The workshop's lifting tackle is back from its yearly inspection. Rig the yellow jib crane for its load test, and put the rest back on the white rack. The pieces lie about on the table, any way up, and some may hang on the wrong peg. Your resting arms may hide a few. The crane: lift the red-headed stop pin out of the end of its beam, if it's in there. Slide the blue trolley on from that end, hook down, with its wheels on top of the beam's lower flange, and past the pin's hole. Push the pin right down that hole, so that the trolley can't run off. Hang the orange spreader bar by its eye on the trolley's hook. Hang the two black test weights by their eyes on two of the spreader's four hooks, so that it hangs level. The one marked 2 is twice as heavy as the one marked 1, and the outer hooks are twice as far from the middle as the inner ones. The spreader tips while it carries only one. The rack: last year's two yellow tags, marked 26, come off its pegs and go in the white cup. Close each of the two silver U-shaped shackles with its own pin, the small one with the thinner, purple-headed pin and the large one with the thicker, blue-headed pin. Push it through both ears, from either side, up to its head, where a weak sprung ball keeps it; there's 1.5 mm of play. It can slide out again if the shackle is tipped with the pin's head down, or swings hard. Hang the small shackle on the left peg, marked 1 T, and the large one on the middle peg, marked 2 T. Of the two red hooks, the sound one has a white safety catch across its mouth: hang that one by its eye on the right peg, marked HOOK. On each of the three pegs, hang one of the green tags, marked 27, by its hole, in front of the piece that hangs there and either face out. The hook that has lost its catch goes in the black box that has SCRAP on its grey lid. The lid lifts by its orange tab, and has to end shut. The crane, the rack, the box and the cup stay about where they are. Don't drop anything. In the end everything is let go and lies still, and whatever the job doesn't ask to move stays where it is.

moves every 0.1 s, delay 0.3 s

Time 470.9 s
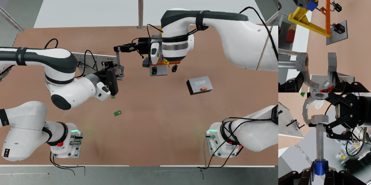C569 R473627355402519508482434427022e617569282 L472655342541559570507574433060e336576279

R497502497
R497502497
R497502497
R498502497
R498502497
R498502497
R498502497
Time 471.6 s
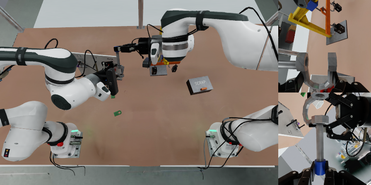C569 R473627355402519508482434427022e617569282 L472655342541559570507574433060e336576279

R498502497
R498502497
R498502498
R499502499
R499502499
R499502500
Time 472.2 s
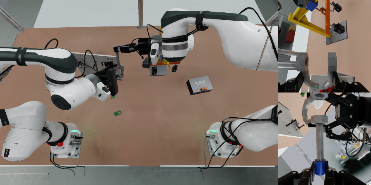C569 R472627354402519507482434427022e617569282 L472655342541559569506574433060e336576279

R499502500
R499502500
R499502500
R499502500
R499502500
R499502500
R499502500
R499503499
R499504498
R499505497
R499506496
R499507494
R499509492
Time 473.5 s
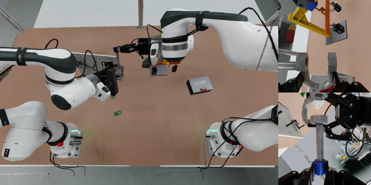C569 R472627354402519508481434427022e617569282 L472655342541559569506574433060e336576279

R499512490
R499514488
R500517485 L501498501
R500519483500498498490 L501497501
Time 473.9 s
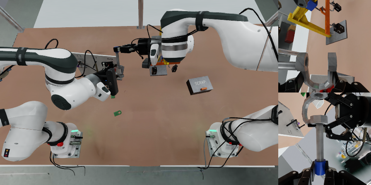C569 R472627354402518509481434427022e617569282 L472655342541559569506574433060e336576279

R500521481500497497490 L501496502
R500523479499497497490 L502495503
R500525477499497497490 L502494504
R500527476499497497490 L502492505
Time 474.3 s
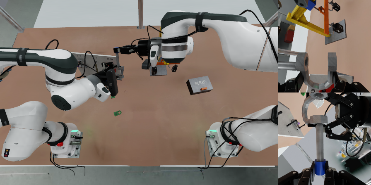C569 R472628354402518509481434427022e617569281 L472656341540560569506574433060e336576279

R500528474500497496490 L502491506
R500529472500496496490 L502489508
R501531471500496496490 L502488509
R501533470499496496490 L503486510502498498490
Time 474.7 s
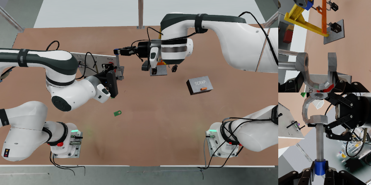C569 R472630352402518510481434427022e617569281 L472658340540561568505573432060e336576279

R501534469499496496490 L503485512502498498490
R501534468499495495490 L503483513503498498490
R501534468499495495490 L504481515503498498490
R501534467499495495490 L504480516503498497490
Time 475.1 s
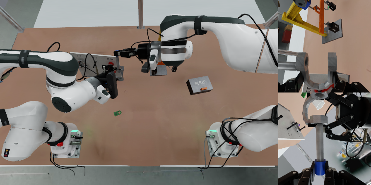C569 R472631351402518510480434427022e617569281 L471659339540562567504572431060e336576279

R501535467499495495490 L504479517504498497490
R501535466499495495490 L504478518504498497490
R501535466499495495490 L504478518504498497490
R501535467499495495490 L504477519504498497490
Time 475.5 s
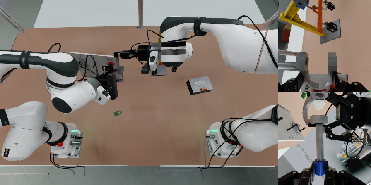C569 R472632350402518511480434427022e617569281 L471660338540563567503572431060e336576279

R501534467499494495490 L504476520504497497490
R501534467499494495490 L504475520504497497490
R501534467499494495490 L504475520504497497490
R501533468499494495490 L504475521504497497490
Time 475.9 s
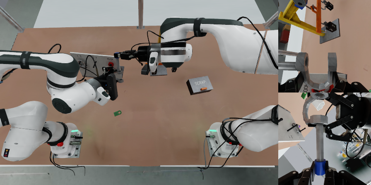C569 R472633350402518511480434427022e616569281 L471661337540563567503572431060e336576280

R501533468499494495490 L504475521504497497490
R501533468499494495490 L504475521505498497490
R501533468499494495490 L504475521505498497490
R501533468499494495490 L504475521505498497490
R501533468499494495490 L504475521505498497490
R501533468499494495490 L504475521505498497490
R501533468499494495490 L504475521505498497490
R501533468499494495490 L504475521505498497490
R501533468499494495490 L504475521505498497490
R501533468499494495490 L504475521505498497490
R501533468499494495490 L504475521505498497490
R501533468499494495490 L504475521505498497490
R501533468499494495490 L504475521505498497490
R501533468499494495490 L504475521505498497490
R500500500500500500490 L504475521505498497490
L504475521505498497490
L504475521505498497490
R499505496 L504479518504498497490
R498508494 L503482515504499498490
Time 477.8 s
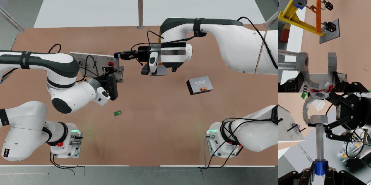C569 R472632350402518511480434427022e617569281 L471660337540563567504572430060e336576280

R497510493 L502484514504499498490
R497510493 L502484514504499498490
R497509494 L502484514504499498490
R497508495 L502484513504499498490
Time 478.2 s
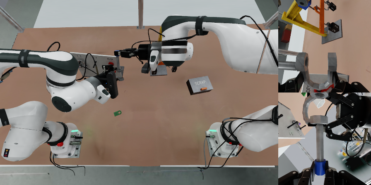C569 R473630352402517513479435427022e617569281 L472658339540562567505572431060e336576279

R497505497 L502484513504499498490
R497503499 L502484513504499498490
R497502501 L502484513504499498490
R497500502 L502485512504499498490
R497500502498498499490 L502487510503499499490
R496501501498497498490 L502490507503500499490
R496502501498497498490 L502493504
R496502501498497498490 L502495503
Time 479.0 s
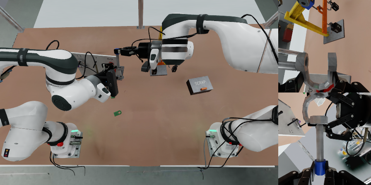C569 R473628354402516514479435427022e617569281 L472656341540561569507573431060e336576279

R496502500498496498490 L501497502
R497503499498495497490 L501498501
R498504498498494496490
R498505497498494496490
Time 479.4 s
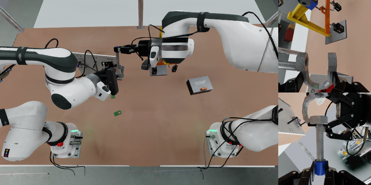C569 R473627355402517513479435427022e617569281 L472655342540560569508573432060e336576279

R499506497498494497490
R500507498498495497490 L499502500
R500508498498495497490 L498503500
R500508497498495498490 L498503500
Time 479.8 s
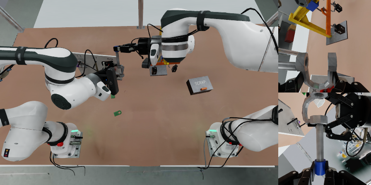C569 R473625354402519510480436426022e617569281 L473654342541559570507574433060e336576279

R500508498498496498490 L498503499
R500508498498496499490 L498504499
R500508498498496499490 L498504499
R500509498498496499490 L498504499
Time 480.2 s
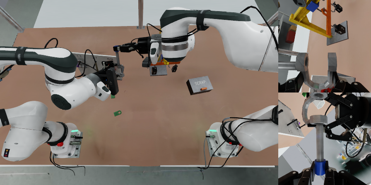C569 R472625354403521509480436426022e617569281 L473654342541559570507574433060e336576279

R500509498498496499490 L498504499
R500508498498496499490 L498504499
R500508498498496499490 L498503499
R500508498498496499490 L498503499
R500508498498497499490 L498503499
R500508498498497499490 L498503499
R500508498498497499490 L498503500
R500508498498497499490 L498503500
R500508498498497499490 L498503500
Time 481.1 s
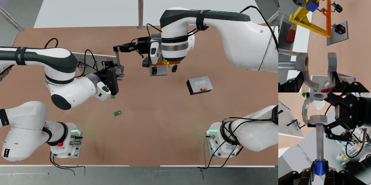C569 R472625354403521508480436426022e617569281 L473654342541559570507574433060e336576279

R500507499498497499490 L498502500
R500507499499497500490 L498502500
R500506499 L498502501
R500506499 L499502501
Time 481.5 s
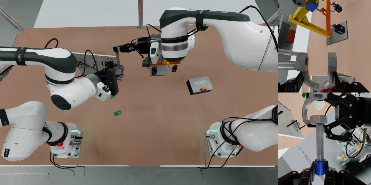C569 R472626354403521507480435426022e617569281 L473654342541559570507574433060e336576279

R500506499 L499501501
R501506499 L499501501
R501506499 L499502500
R501506499 L499501500
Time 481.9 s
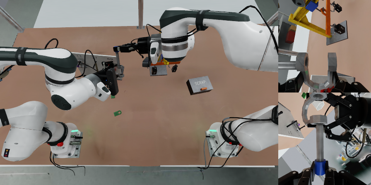C569 R472626354403521507480435427022e617569281 L473654342541559570507574433060e336576279

R501506498
R501506498
R501505499
R501505499
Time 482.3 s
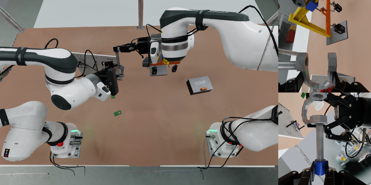C569 R472626354402521506482435427022e617569282 L473654342541559570507574433060e336576279

R501505499
R501505499
R501505499
R501505499
R502504499
R502504500
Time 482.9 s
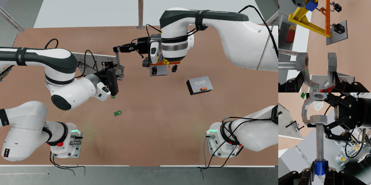C569 R472626354402521505482435426022e617569282 L472655342541559570506574433060e336576279

R502504500
R502504499
R502504499
R503503500499500498490
R504502502
R504501502
R504500503499501498490
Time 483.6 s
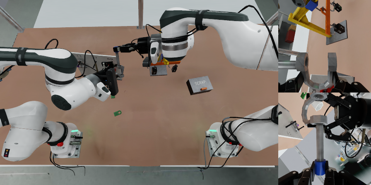C569 R472626354402521505482435426022e617569282 L472655342541559570507574433060e336576279

R503495504 L503502495
R503489508 L504506491
R503487510501503501490 L504508490499503501490
R503486511501503501490 L504508490499503501490
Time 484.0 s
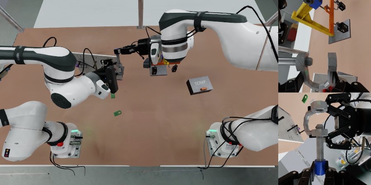C569 R473630352403524503482434427022e617569282 L471653345540558571509575434060e336576278

R503486511501503501490 L504508490499503501490
R503486511501503501490 L504508490499503501490
R503486511501503501490 L504508490499503501490
R503486511501503501490 L504508490499503501490
R503486511501503501490 L504507490
R503488510501503501490 L503506492
R502491508 L502504495
